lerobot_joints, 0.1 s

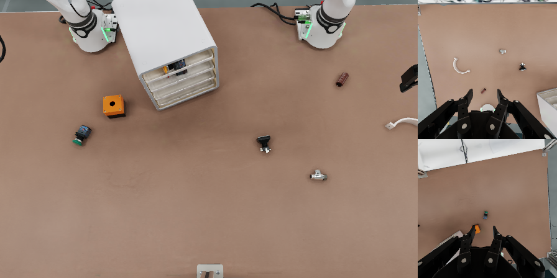R joints 1 -1 -1 -89 -1 89 11, 549 -524 486, 1 -4 -100, -18 -98 4, 50. L joints 2 -1 -5 -94 3 86 -5, 521 528 451, -11 5 -99, 5 -100 -6, 65. Camera 865 30 1038, -34 -2 -94, 0 100 -2
{"right_j1.pos": 1.2, "right_j2.pos": -0.8, "right_j3.pos": -0.6, "right_j4.pos": -89.5, "right_j5.pos": -1.3, "right_j6.pos": 89.0, "right_j7.pos": 11.3, "right_grip.pos": 55, "left_j1.pos": 2.2, "left_j2.pos": -1.4, "left_j3.pos": -4.9, "left_j4.pos": -93.9, "left_j5.pos": 3.4, "left_j6.pos": 86.5, "left_j7.pos": -5.1, "left_grip.pos": 72}

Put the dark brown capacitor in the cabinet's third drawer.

{"right_j1.pos": 3.1, "right_j2.pos": 0.1, "right_j3.pos": 1.2, "right_j4.pos": -91.7, "right_j5.pos": -0.1, "right_j6.pos": 87.2, "right_j7.pos": 14.4, "right_grip.pos": 10, "left_j1.pos": 2.2, "left_j2.pos": -6.7, "left_j3.pos": -4.9, "left_j4.pos": -105.4, "left_j5.pos": 4.5, "left_j6.pos": 91.0, "left_j7.pos": -0.6, "left_grip.pos": 72}
